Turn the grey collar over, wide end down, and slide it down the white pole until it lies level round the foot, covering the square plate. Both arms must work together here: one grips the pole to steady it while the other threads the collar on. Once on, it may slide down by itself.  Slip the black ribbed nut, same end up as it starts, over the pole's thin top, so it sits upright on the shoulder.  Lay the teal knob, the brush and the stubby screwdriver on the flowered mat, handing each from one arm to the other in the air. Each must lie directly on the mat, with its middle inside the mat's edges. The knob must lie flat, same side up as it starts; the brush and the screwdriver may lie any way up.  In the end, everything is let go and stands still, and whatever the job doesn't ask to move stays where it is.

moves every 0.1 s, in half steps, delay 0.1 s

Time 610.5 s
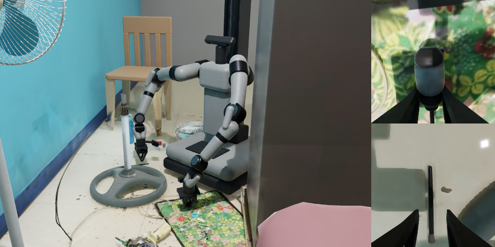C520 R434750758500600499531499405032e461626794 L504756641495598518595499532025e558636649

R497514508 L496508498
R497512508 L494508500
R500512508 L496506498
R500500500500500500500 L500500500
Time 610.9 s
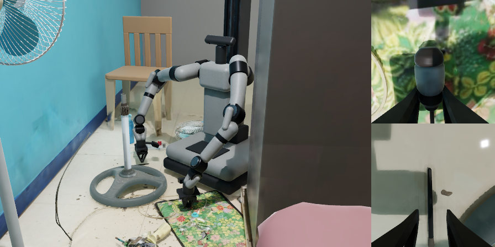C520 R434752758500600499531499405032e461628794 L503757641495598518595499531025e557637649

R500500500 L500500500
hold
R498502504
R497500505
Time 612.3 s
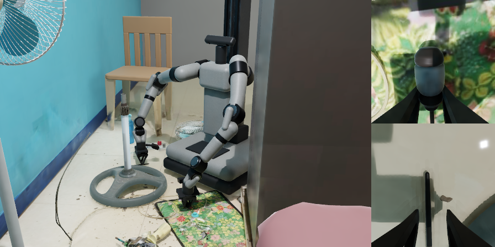C520 R434755758500600499531499405032e462632793 L503757641495598518595500531025e557637649

R496512514
R497512511
R497512511
R495512510503500503500
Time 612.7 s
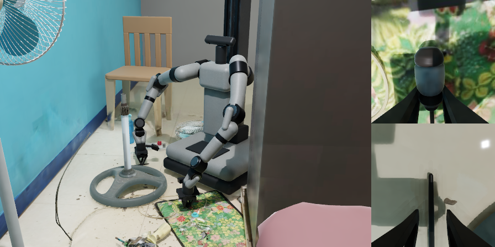C520 R434757759500600499531499405032e463634793 L503757641495598518595500531025e557637649

R497512511
R495512512
R494508511
R495504510
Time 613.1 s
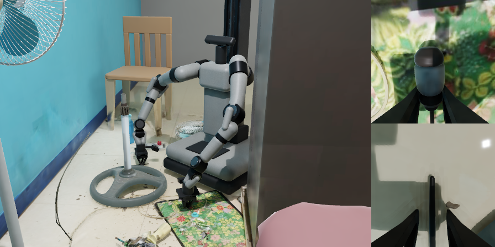C520 R434758759499600500531500405032e463635792 L503757641495598518595500531025e557637649

R497504508
R500500500500500500500
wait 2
R498500504
R498502504501500501468 L500500500500500500516
R498504504501500501468 L500500500500500500516
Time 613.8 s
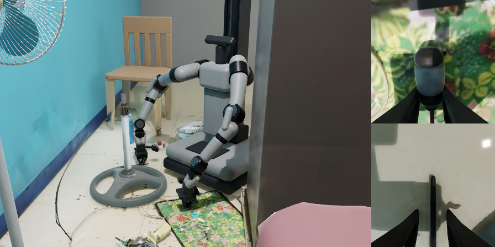C520 R434759759499600500531500405025e464635792 L503757641495598518595500531025e557637649

R498504504501500501482 L500500500500500500515
R500504503500500500495
R512480505496502498495 L490474507503504503500
R525456507489504497495 L478450512505510509500
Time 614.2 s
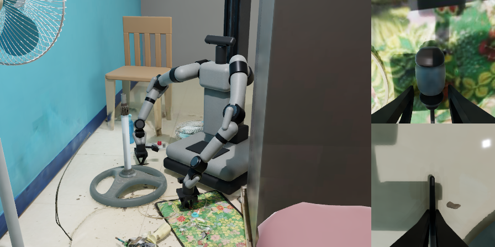C520 R434758759499600499531499405006e463634793 L503756641495598518595500530039e558636649

R550436514481506490495 L453426526508520517500
R564432523475508487495 L445420528512526522500
R573430504473504482495 L440422541514528525500
R567430488473498479495 L440426544513528526500
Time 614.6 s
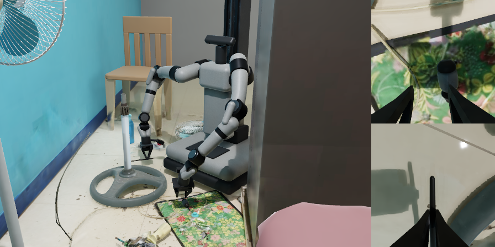C520 R446746758508598481526480406006e461621796 L495744647487596525598509516039e559630646

R550426457471494480495 L440426544510528526500
R546424443473490479495 L441426542510530526500
R536424427476484479495 L442424544511530528500
R526424418478482479495 L445426547511530528500
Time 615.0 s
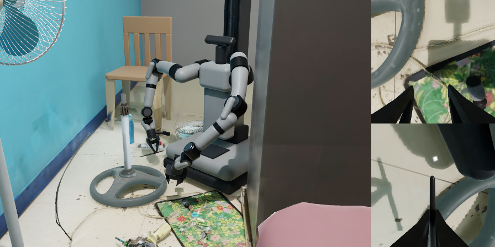C520 R459732749526590464526457413006e460611796 L484730655477590537597525498039e558625645

R518426409480478481495 L446424554511530528500
R511428401480478483495 L447422558511530528500
R514430396480478481495 L451420565513530529500
R514432399481476482495 L457420566513528529500
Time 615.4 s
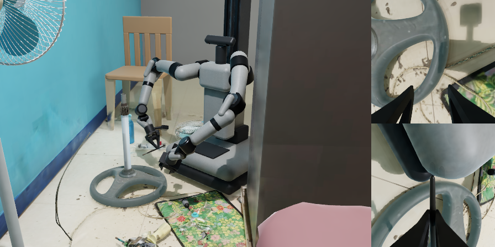C520 R464718732545579458531443424006e459612794 L475717664470582549589543482039e556623644

R510434397481476485495 L462420569511528528500
R509438403482478483495 L465420572510530529500
R521434403478480482495 L464424573511530530500
R532432407475482482495 L464428573511530530500
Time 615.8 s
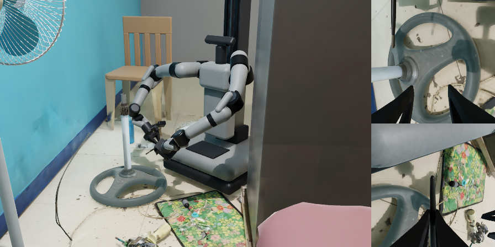C520 R468704713562566458534429438006e458621790 L468702677466572561574560470039e554620645

R520458444485490489495 L476456548508518517500
R501488477 L490480525503508506500
R491504502 L498494507
R493504504 L498494504
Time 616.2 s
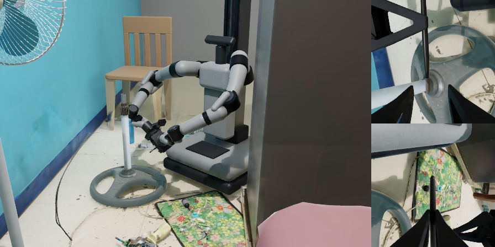C520 R472697703570556456531421448006e457627786 L464695685466566567564569465039e551620646

R494502503 L498494504
R494502503 L498494504
R494502503 L498494504
R493502501 L500494503
R493502501 L500494503
R494502503 L500496506
R494502503 L500496506
R494502503 L501498504
R494502503 L500498503
R493502501 L501496504
R493502501 L500498503
R494502503 L498498504
R494502503
R494502503
R494502503
R494502503
R493502501
R493502501
R496502501
R496502501
R496502501
R496502501 L495510515500500500496
R496502501 L490520528
R496502501 L488524535
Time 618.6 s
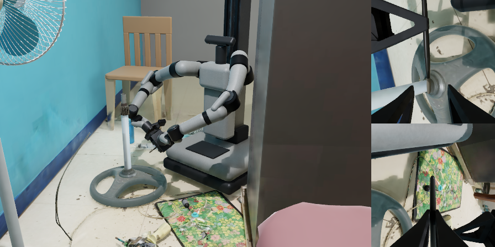C520 R472697703570557456532421448006e457627786 L464695686466566567564569465037e551621646

R496502501 L493516525
R496502501 L498518515
R496502501 L497520511
R497502500 L498520515
